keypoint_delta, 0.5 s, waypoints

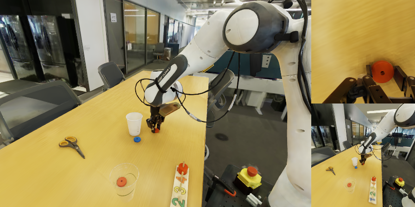R 22 518 725, 0 100 0, -68 0 -73, 37. Camera 532, 2 44 90, 100 -4 0

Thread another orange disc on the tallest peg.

R515446461477499472525499528
